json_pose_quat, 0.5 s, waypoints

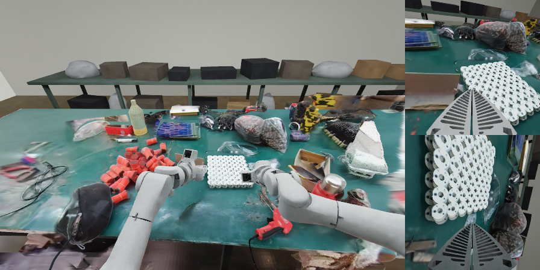R 639 -237 71, 79 -8 -61, 61 10 78, 0. L 647 12 73, 72 -40 -57, -39 -91 14, 0. Base. Camera 51 25 666, 83 0 -55, -1 -100 0
{"right": {"position": [0.639, -0.237, 0.071], "rotation": [0.352, 0.614, 0.654, 0.267], "gripper": 0.000}, "left": {"position": [0.647, 0.012, 0.073], "rotation": [0.154, 0.874, -0.143, 0.439], "gripper": 0.000}, "base": [0.000, 0.000, 0.000]}

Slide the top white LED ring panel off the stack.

{"right": {"position": [0.646, -0.236, 0.044], "rotation": [0.350, 0.615, 0.654, 0.268]}, "left": {"position": [0.657, 0.011, 0.047], "rotation": [0.155, 0.873, -0.145, 0.439]}}
